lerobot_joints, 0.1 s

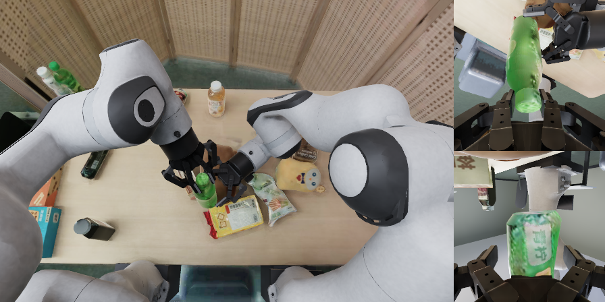R joints -12 31 23 -132 54 87 -22, 268 41 178, -68 73 3, -73 -68 2, 85. L joints -12 -26 -5 -143 -30 94 -91, 264 42 329, -45 -36 -82, 62 -78 0, 31. Camera 122 -16 900, 36 1 -93, 3 -100 1
{"right_j1.pos": -11.9, "right_j2.pos": 31.3, "right_j3.pos": 23.0, "right_j4.pos": -132.3, "right_j5.pos": 54.1, "right_j6.pos": 86.7, "right_j7.pos": -22.5, "right_grip.pos": 100, "left_j1.pos": -11.5, "left_j2.pos": -26.2, "left_j3.pos": -5.4, "left_j4.pos": -143.1, "left_j5.pos": -30.4, "left_j6.pos": 93.8, "left_j7.pos": -90.9, "left_grip.pos": 37}

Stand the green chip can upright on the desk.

{"right_j1.pos": -11.7, "right_j2.pos": 31.7, "right_j3.pos": 23.1, "right_j4.pos": -132.2, "right_j5.pos": 54.2, "right_j6.pos": 87.5, "right_j7.pos": -22.9, "right_grip.pos": 100, "left_j1.pos": -11.5, "left_j2.pos": -26.0, "left_j3.pos": -5.3, "left_j4.pos": -142.4, "left_j5.pos": -30.3, "left_j6.pos": 93.4, "left_j7.pos": -91.0, "left_grip.pos": 0}
